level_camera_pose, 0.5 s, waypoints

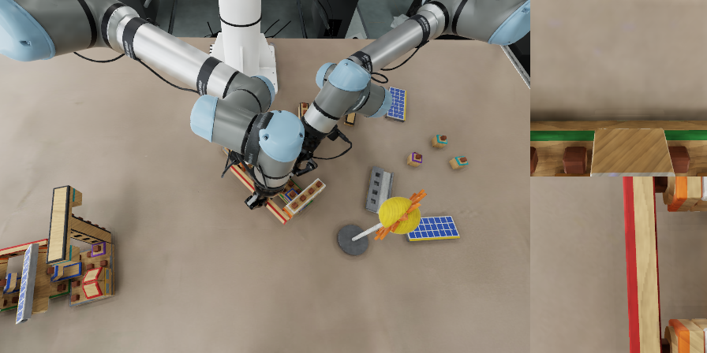R 35 625 230, -1 100 1, 75 0 66, 17. L 84 627 317, -37 86 -34, 67 0 -74, 32. Camera 697, 5 90 43, 100 -5 0
R509656308499600501575500566017 L521657329463586466567500426032

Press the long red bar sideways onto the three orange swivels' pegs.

R510656308499600500575500566000 L521657329463586466567500426000
